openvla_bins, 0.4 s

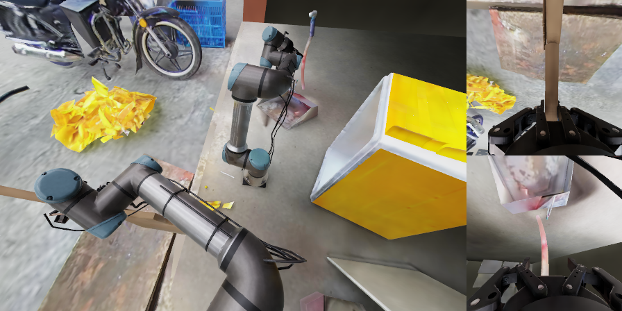R 418 -658 1161, 75 -3 66, -45 -76 47, 87. L -552 169 622, -56 35 75, -11 87 -48, 27. Camera 1239, 0 -53 -85

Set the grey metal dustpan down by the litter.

141 129 137 127 130 129 200 128 128 128 128 128 128 0
